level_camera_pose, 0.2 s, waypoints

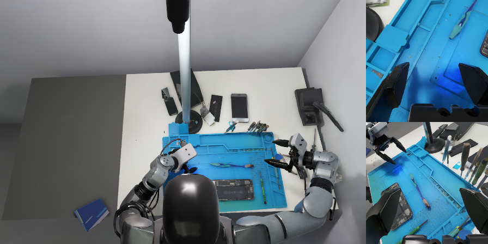R 304 885 277, -82 45 35, 50 27 82, 82. L 26 977 271, 61 74 30, 47 -2 -89, 69. Camera 1028, 0 92 40, 100 0 0
R576721319418545535550527582082 L507744318561574530547498411069

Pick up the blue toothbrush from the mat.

R576721319418545536551527582082 L517746318563575521532499405070
